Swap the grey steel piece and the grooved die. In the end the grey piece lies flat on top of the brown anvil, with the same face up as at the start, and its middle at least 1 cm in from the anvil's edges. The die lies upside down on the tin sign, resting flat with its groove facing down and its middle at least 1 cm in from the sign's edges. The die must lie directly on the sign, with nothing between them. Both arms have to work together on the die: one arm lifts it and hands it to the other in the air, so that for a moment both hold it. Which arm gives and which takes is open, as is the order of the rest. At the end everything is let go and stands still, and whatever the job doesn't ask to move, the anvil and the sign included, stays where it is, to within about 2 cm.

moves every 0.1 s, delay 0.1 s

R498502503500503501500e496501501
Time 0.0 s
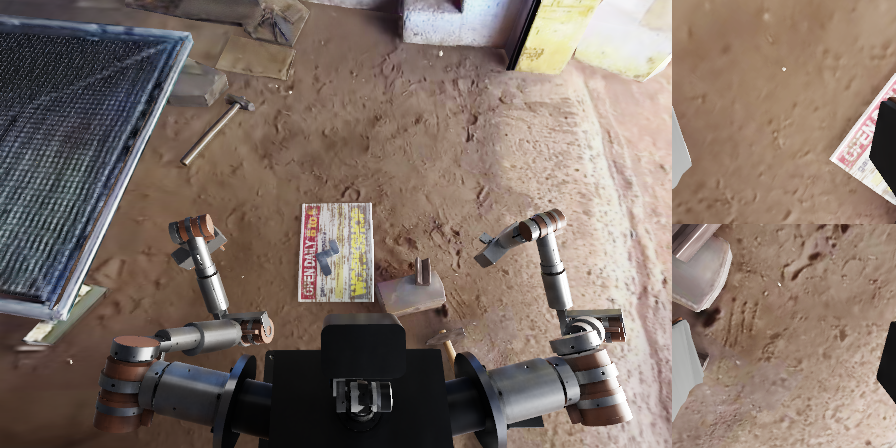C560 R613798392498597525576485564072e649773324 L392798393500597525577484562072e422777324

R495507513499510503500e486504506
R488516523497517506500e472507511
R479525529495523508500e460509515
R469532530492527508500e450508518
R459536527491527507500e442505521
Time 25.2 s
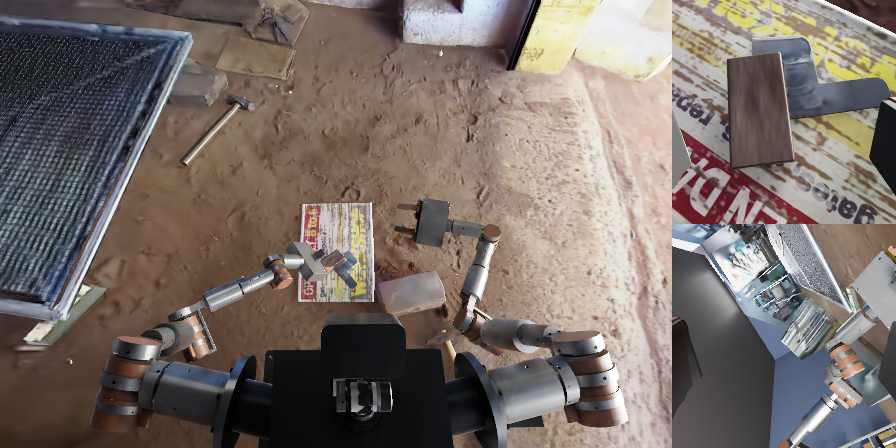C560 R542783417403506523493585447073e583776329 L481848408554576535554501416072e384778331

L475466464
L474467462
L485481478
L496496494
hold
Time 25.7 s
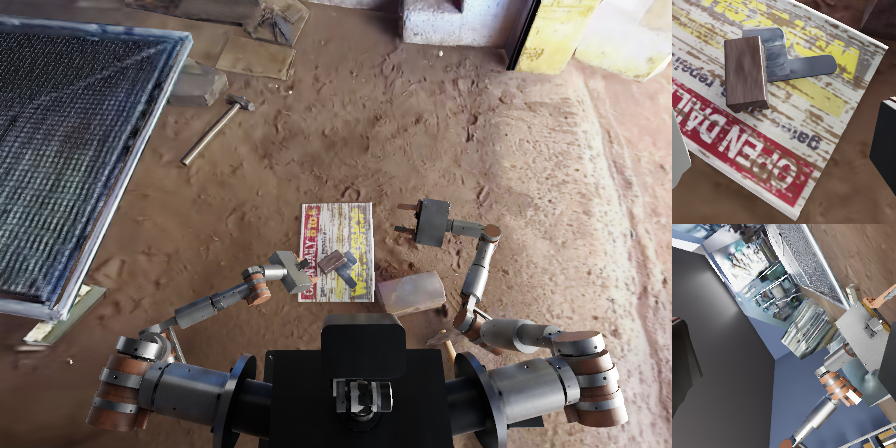C560 R542783417403506523493585447073e583776329 L470833393554576535554501416072e368779321

hold
R497503500500500498500e500500499
R490511498501498493500e501501498
R481523495502496488500e501502497
R474535493504494482500e502503495
R471545489506492477500e503504493
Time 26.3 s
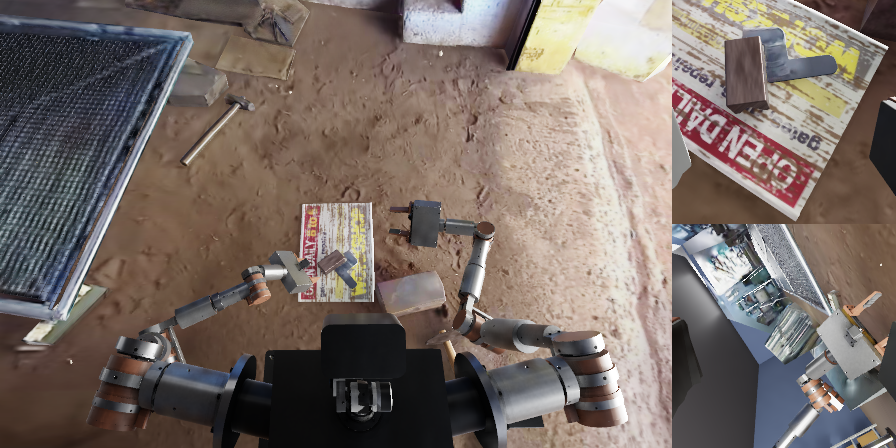C560 R533791416404522519510586450073e583777327 L471833393554576535554501416072e368779321

R470553485508490474500e504505491
R472559481511488471500e505506490
R477562479515486469500e506507489
R482562478518483468500e507507488
R487559478520481469500e508506489
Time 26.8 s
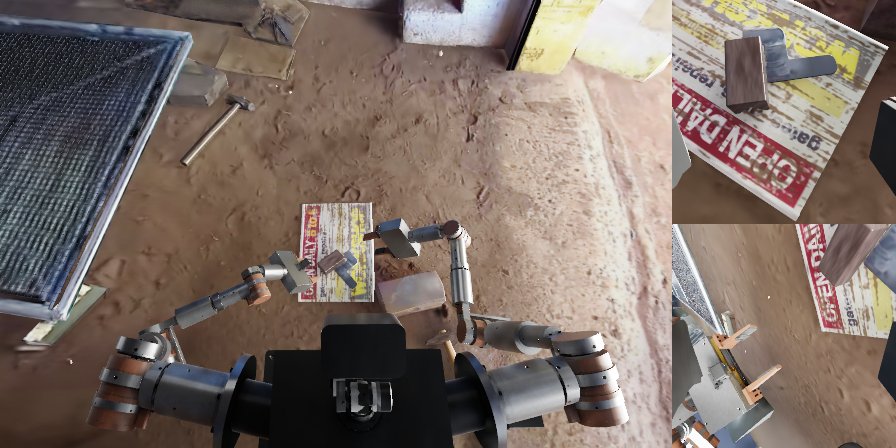C560 R521819408422562511558577475073e585780323 L471833393554576535554501416072e368779321

R491553480522480470500e509507488
R494547482524478472500e510507488
R494538484524477475500e511506489
R493530485523477478500e510505489
R492522486522478481500e510505490
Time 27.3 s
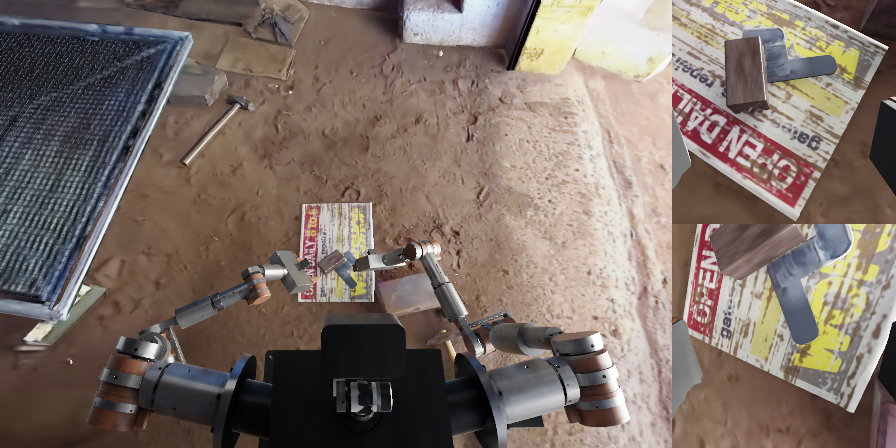C560 R517844399456587522588536531073e590783317 L471833393554576535554501416072e368779321

R491516487519480485500e510504491
R491511489516482488500e508503493
R493507491512487492500e506502495
R496503494507493496500e504501497
R499502497502497498500e501500499
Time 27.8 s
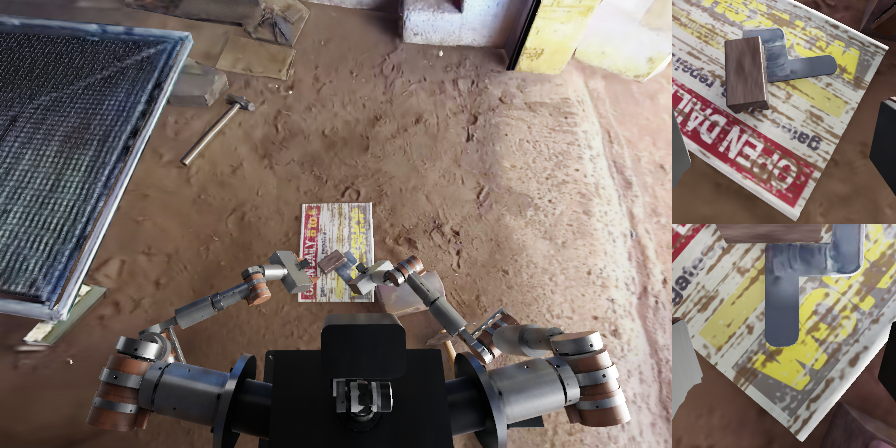C560 R513851394467587537578503562073e594785313 L471833393554576535554501416072e368779321

hold
hold
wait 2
R498502501e498499501
R495509506e494497505
R491518510500501500500e489494511
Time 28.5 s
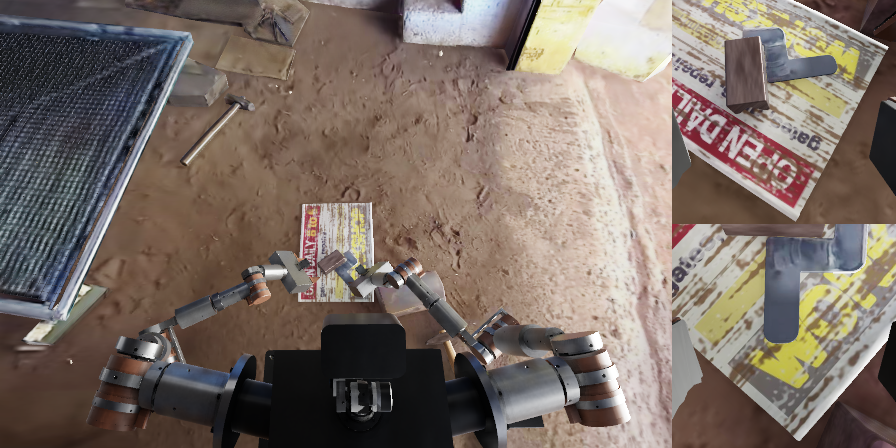C560 R513853393468587538577501564073e593784314 L471833393554576535554501416072e368779321

R489524512e486491515
R488528512500501500500e483489517
R489529511e481487517
R491527508e482487516
R494522506500501500500e484488515
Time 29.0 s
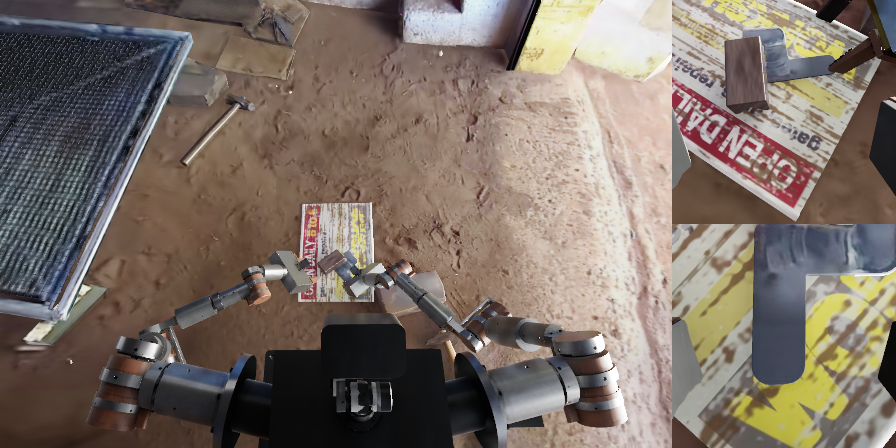C560 R508867399469587538578501563073e586780321 L471833393554576535554501416072e368779321

R496516504e487490511
R498510502e492493507
R499504500e496497504
hold
hold
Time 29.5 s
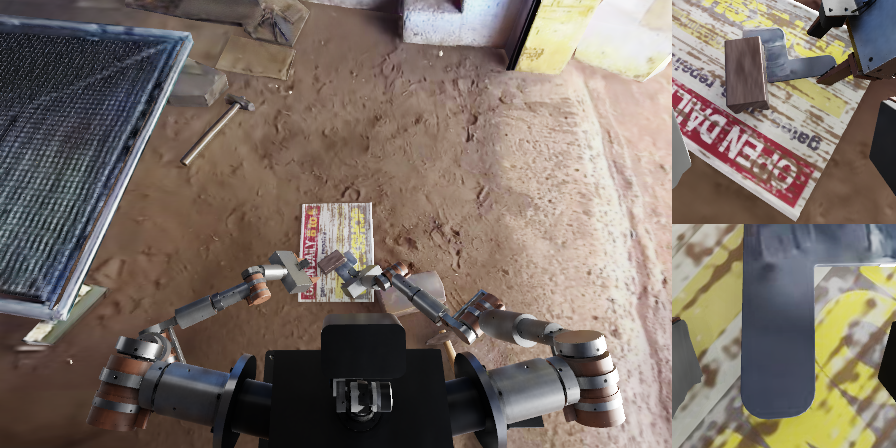C560 R507873400469587539578500562073e582776325 L471833393554576535554501416072e368779321

hold
hold
R499500501500500500482
R498500501500500500482
R497500500500500500493
R498501500
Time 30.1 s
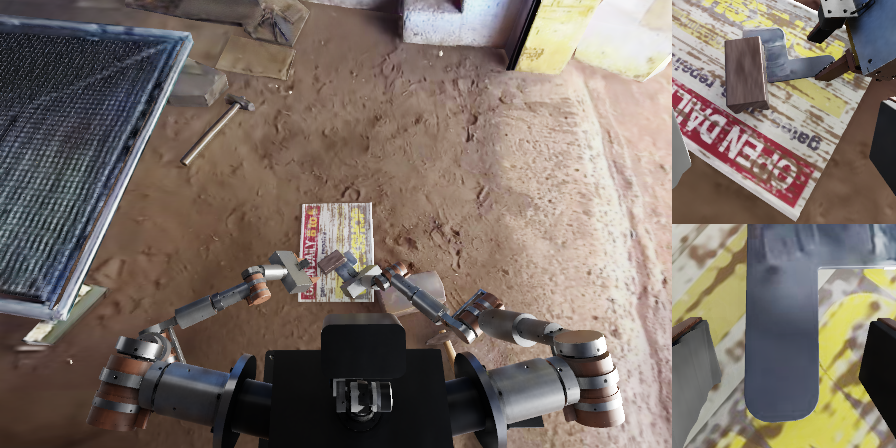C560 R506873400469587539578500562057e581776325 L471833393554576535554501416072e368779321

R498501500
R498501501
R497500501
hold
R499501500
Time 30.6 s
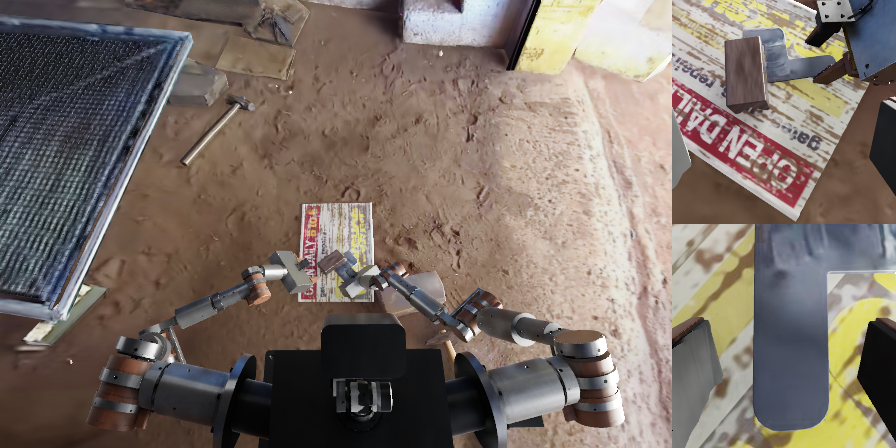C560 R505874400469587539578501562056e580775326 L471833393554576535554501416072e368779321

R500503500
hold
Re501497506
R500501500e501497506
R501501501
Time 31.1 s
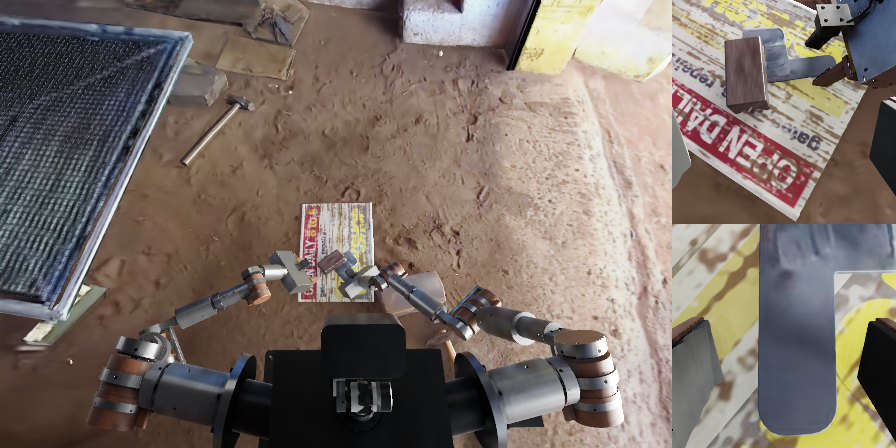C560 R504874400468587539578501562056e579774327 L471833393554576535554501416072e368779321

R500502500
R500502500
R500502500
R500502500
R501502500
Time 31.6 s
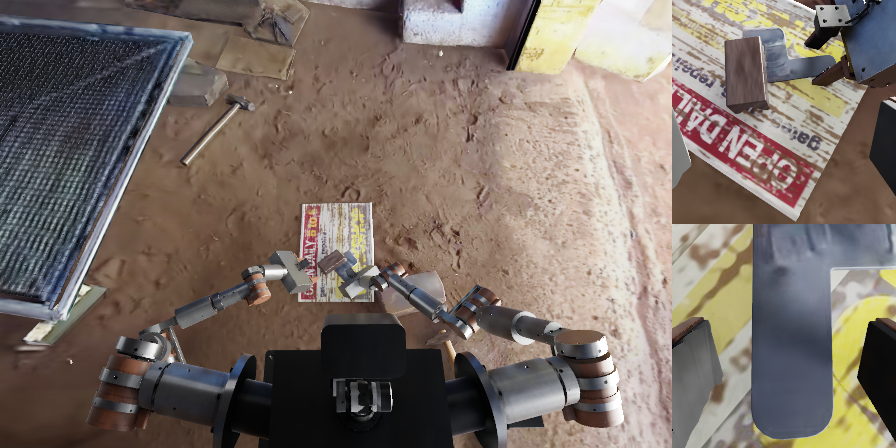C560 R505875400469587539579501562056e579774327 L471833393554576535554501416072e368779321

hold
R500502500
R500502500
R500500500
R500500500
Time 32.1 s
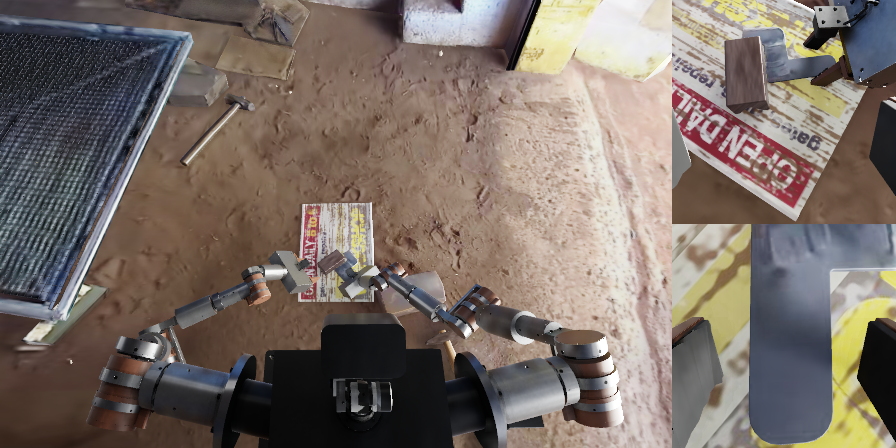C560 R505875401469587539578500562056e578773328 L471833393554576535554501416072e368779321

hold
hold
hold
R500500500500500500460
R500500500500500500460
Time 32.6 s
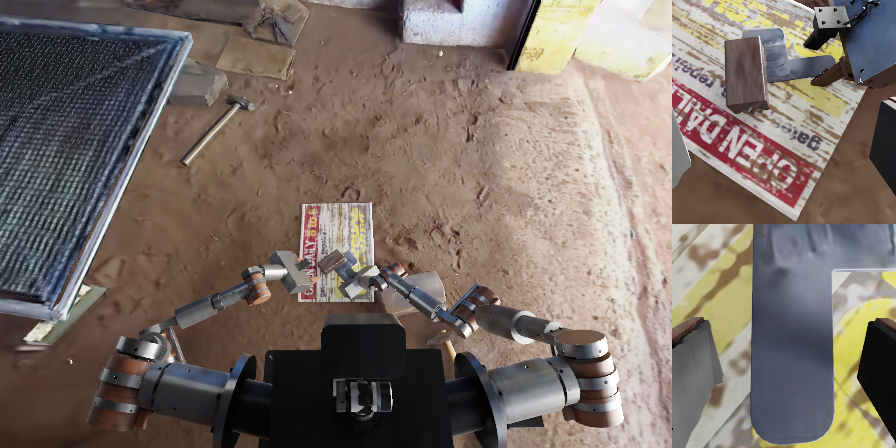C560 R504875401469587539578500562046e578773328 L471833393554576535554501416072e368779321

R500500500500500500464
R500500500500500500465
R500500500500500500465
R500500500500500500465
R501493499
R501485499
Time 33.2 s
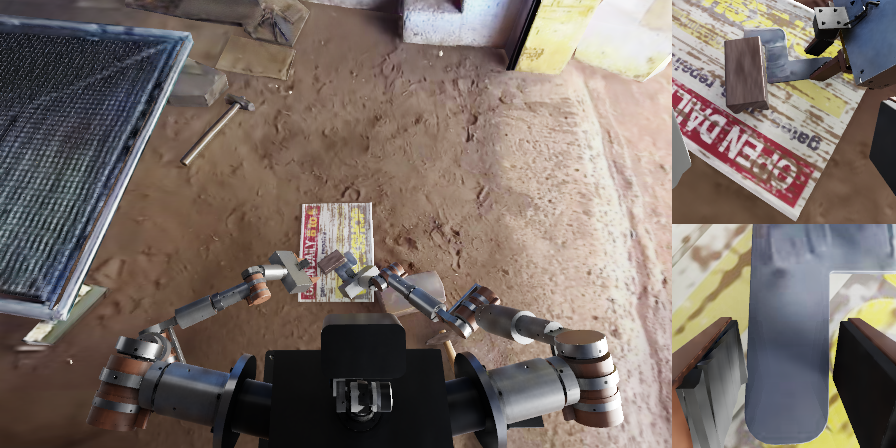C560 R504875400469587539578501562036e579774328 L471833393554576535554501416072e368779321

R501471498
R502461497
R502458498
R503457498
R503457498
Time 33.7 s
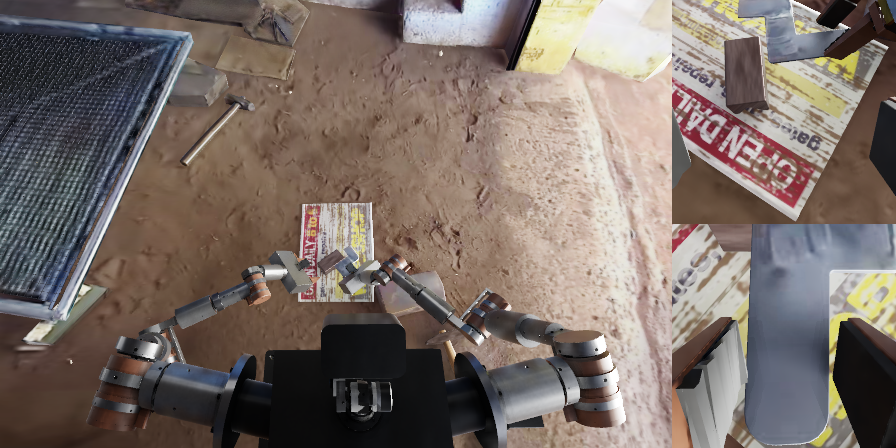C560 R505855398469587538578501562036e588778324 L471833393554576535554501416072e368779321

R502457498
R501475499
R500493501
hold
hold
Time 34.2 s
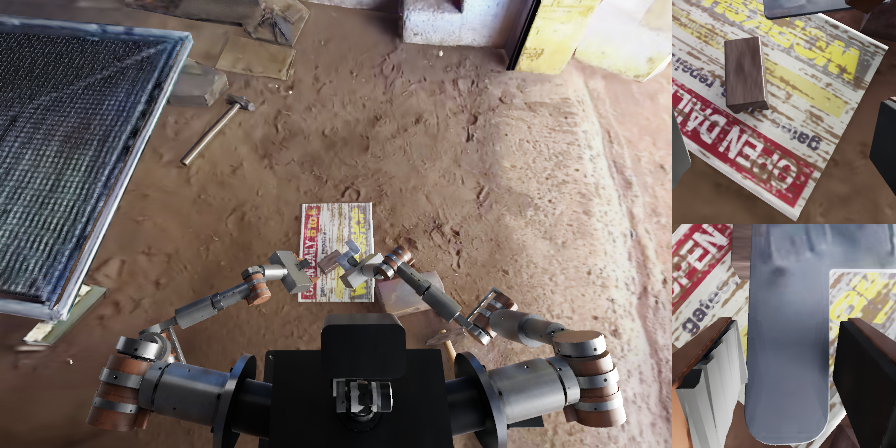C560 R506844398469587538578501563036e592779325 L471833393554576535554501416072e368779321

hold
hold
R507502500500501500490e506501500
R526506500502505499490e524505498
R550511496503508499490e547508496
R568516487503509499490e566507492
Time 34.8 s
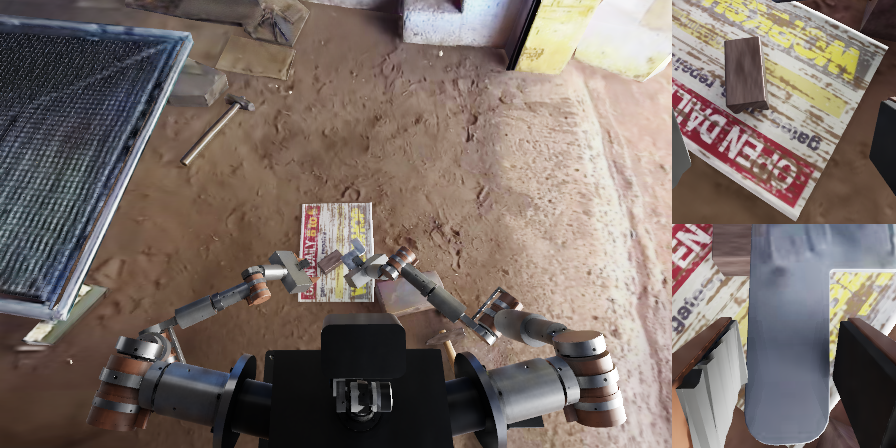C560 R513845398470586542581500558036e600780324 L471833393554576535554501416072e368779321

R578518475502510498490e577503489
R580517462501509499490e582495486
R575514453499507500490e580488485
R566511449497505500490e569483485
R551507455497504500490e553483488
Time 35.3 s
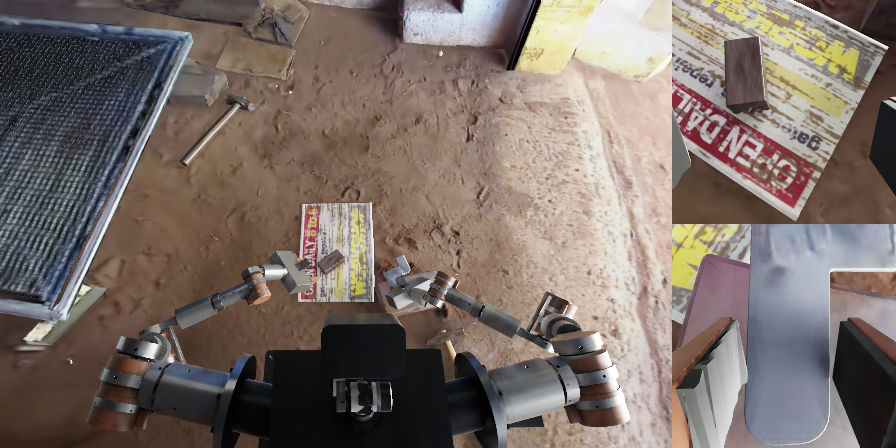C560 R551853381478586546590499544036e637779319 L471833393554576535554501416072e368779321

R531504471497502500490e531488493
R512501489e512495497
R503500498
hold
hold
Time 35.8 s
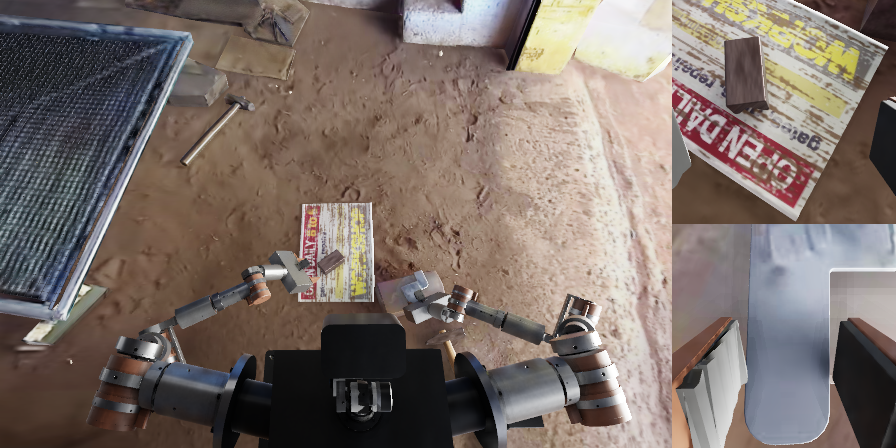C560 R563855370480587544591501540036e650775315 L471833393554576535554501416072e368779321

hold
R500501501
R500502500
R500502500
R500503500
R500503500
R500502500
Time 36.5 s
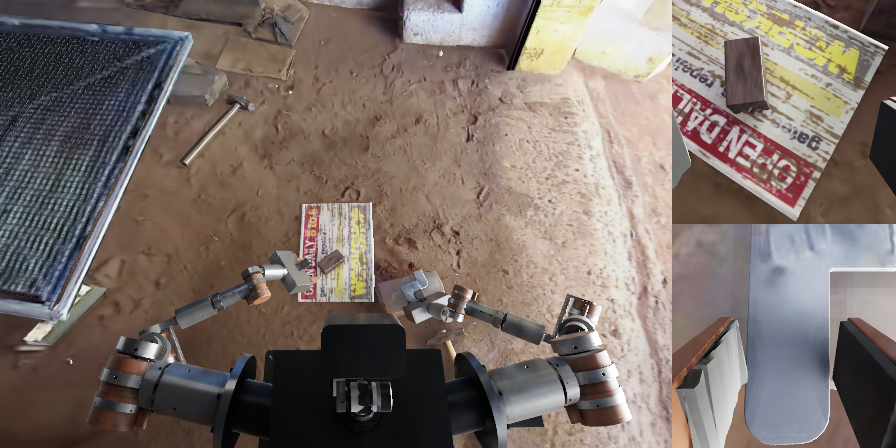C560 R563855371479587544591501541036e650775315 L471833393554576535554501416072e368779321

R500502500
R500502500
R500502500
hold
R500502500
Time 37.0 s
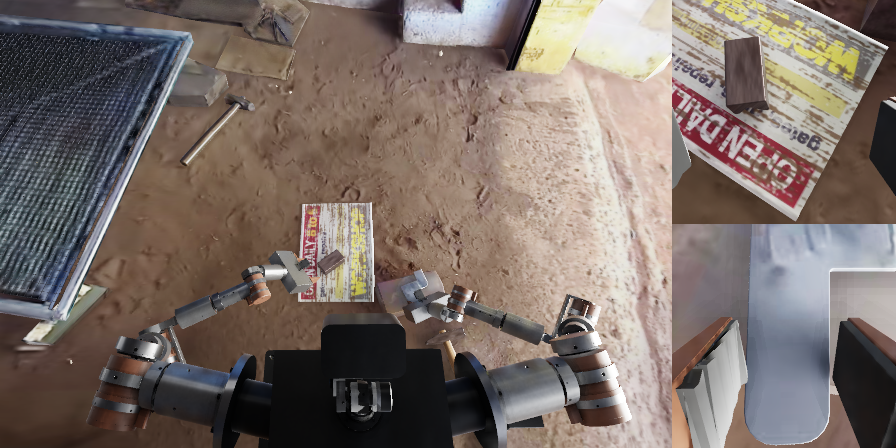C560 R563856371480587545592501540036e650775315 L471833393554576535554501416072e368779321

R500502500
R500502500
R500502500
R500502500
R500502500
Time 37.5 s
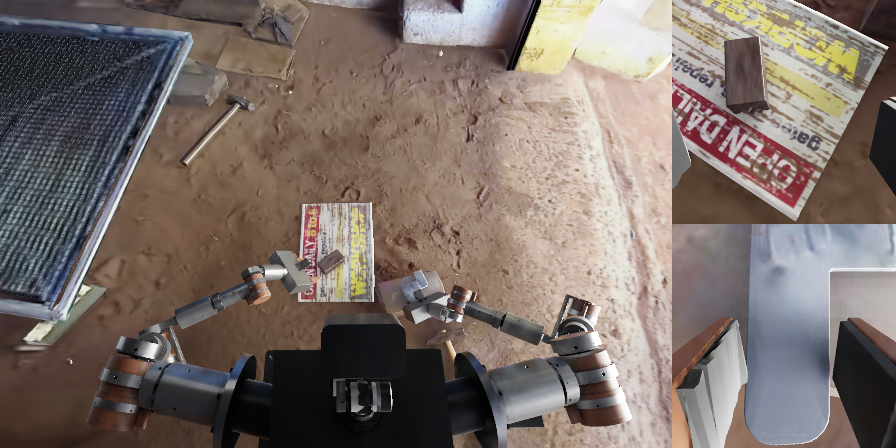C560 R563857372479587545591501540036e650775315 L471833393554576535554501416072e368779321

R500502500
R500502500
R500500500
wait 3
R500501500500500500537
R500501500500500500537
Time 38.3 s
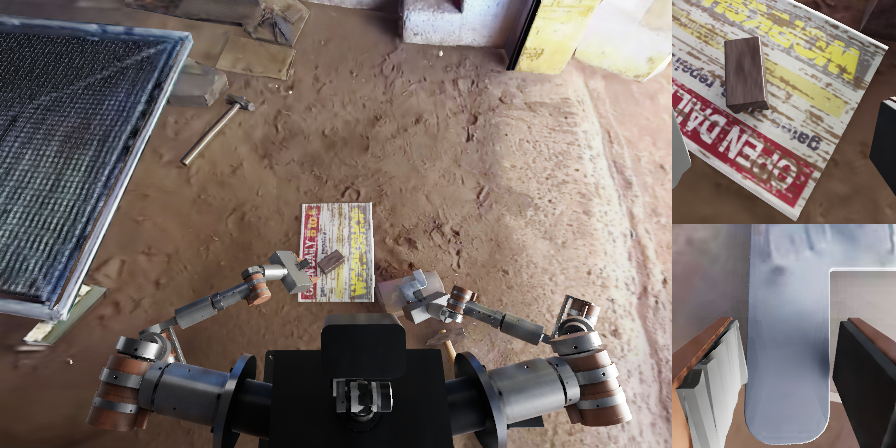C560 R562857372479587545591501541040e649775315 L471833393554576535554501416072e368779321

R500500500500500500528
hold
hold
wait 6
R501487504e504496505
R504459509e511487514
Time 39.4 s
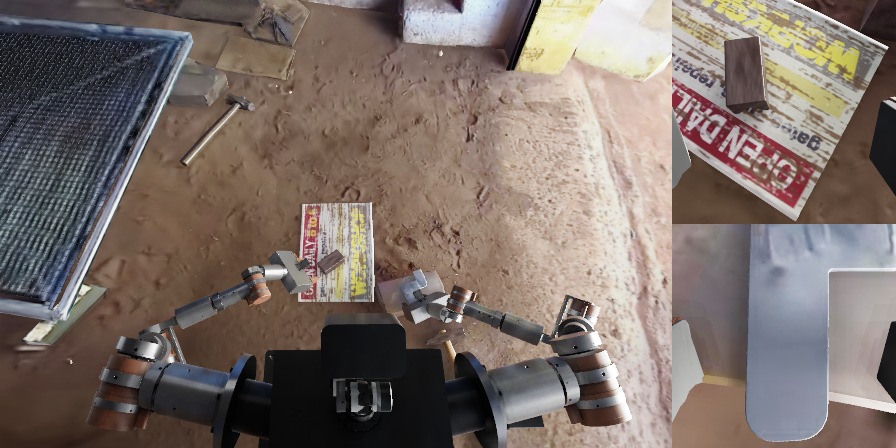C560 R562857371479587544591501541072e650775316 L471833393554576535554501416072e368779321

R506439510e516481520
R506449508e514483517
R503477504e506492508
R501495502
hold
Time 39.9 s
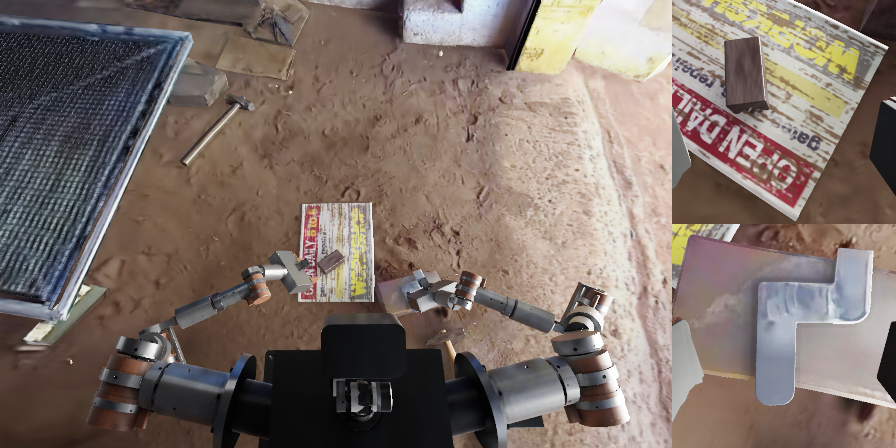C560 R564837375479587545591501541072e654769322 L471833393554576535554501416072e368779321

hold
hold
hold
hold
hold
